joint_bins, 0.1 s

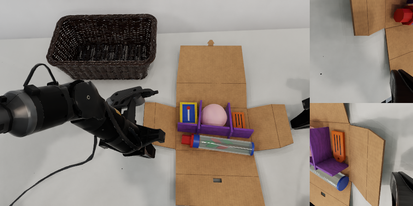R joints -25 111 -49 39 54 -52, 277 -308 38, 4 56 -83, -6 -83 -56, 0. L joints -36 94 -45 -38 37 1, 198 46 92, -6 -47 -88, -12 -87 48, 0. Camera 6 11 625, 50 4 -86, -1 -100 -5

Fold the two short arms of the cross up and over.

128 128 128 128 128 128 0 133 129 126 127 129 131 0
